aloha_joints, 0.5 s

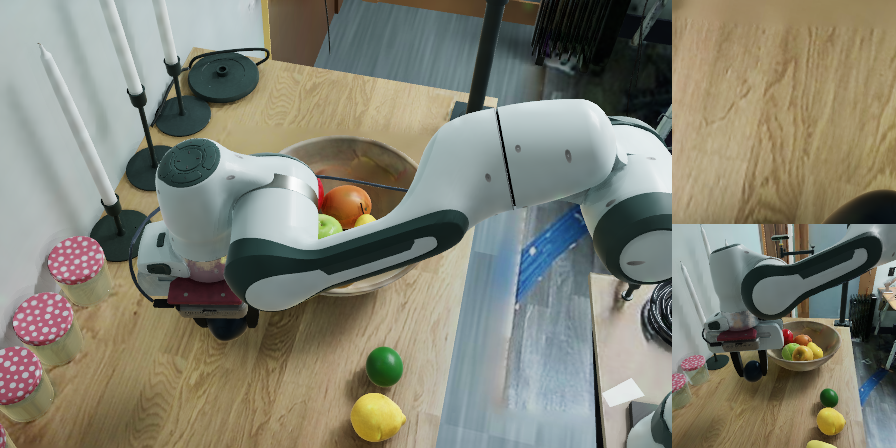R joints -19 29 28 -80 -15 106 -44, 697 20 139, -1 0 -100, 99 14 -1, 56. Camera 455 521 1087, 10 -59 -80, -99 -16 0
[-0.336, 0.509, 0.485, -1.397, -0.261, 1.857, -0.761, 0.71]

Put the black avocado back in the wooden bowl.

[-0.525, 0.161, 0.385, -1.771, -0.084, 1.939, -0.474, 0.21]
